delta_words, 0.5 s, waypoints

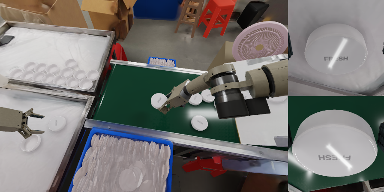R 91 527 262, -31 93 20, -55 -1 -84, 73. L -508 614 185, 34 93 14, -36 0 93, 74. Base. Head 0 60. Camera 637, 0 87 50, 100 0 0

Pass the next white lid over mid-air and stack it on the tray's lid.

R left 46 up 32 near 24 ccw 19 close 17 L right 0 tipright 1 open 1 B500500500 E500500
